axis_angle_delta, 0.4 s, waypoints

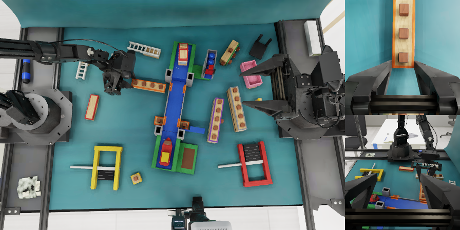R 1 -176 307, 0 100 -4, 100 0 -1, 64. L 125 154 35, -10 -49 -87, -98 19 0, 31. Camera -164 7 800, 21 0 -98, -2 -100 0

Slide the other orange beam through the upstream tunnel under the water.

right position: 0.0 0.0 0.0; rotation: 0.73 0.68 -0.02 0.1
left position: 0.2 -1.0 -0.2; rotation: 0.10 0.40 0.91 0.7; gripper: 1.6
